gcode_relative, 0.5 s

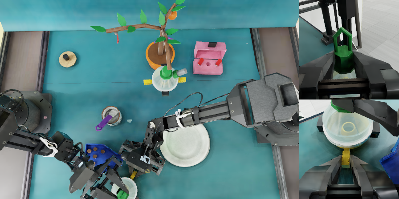R -193 64 17, -73 37 -58, 47 89 -2, 12. L -249 92 94, -61 -78 -13, -79 62 -4, 24. Camera -138 11 796, 26 0 -97, -1 -100 0

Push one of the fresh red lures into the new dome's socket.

T1 G91 G1 X11.5 Y-7.9 Z9.7 A0.2 B0.1 C-0.2 S33.9
T2 G91 G1 X-0.6 Y1.1 Z-0.9 A-0.1 B-0.4 C-0.3 S0.0
